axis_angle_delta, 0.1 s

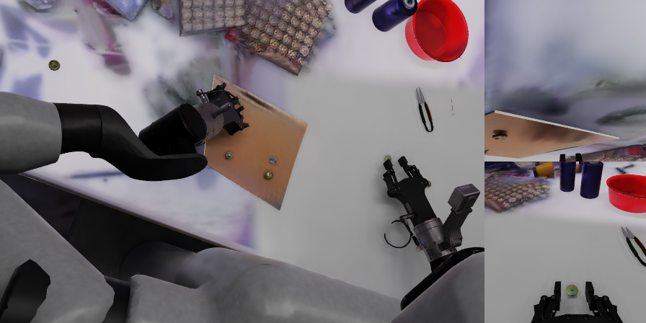R 366 -348 27, 81 44 -39, 48 -88 0, 32. L 355 34 34, 52 -45 -73, 66 75 0, 14. Camera 77 242 867, 20 -28 -94, 27 -90 33

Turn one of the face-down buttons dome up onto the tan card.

right position: 0.4 0.3 -0.6; rotation: -0.46 0.68 0.57 0.4; gripper: 3.2
left position: -0.3 -0.3 -0.5; rotation: -0.77 0.49 -0.41 0.4; gripper: 0.7
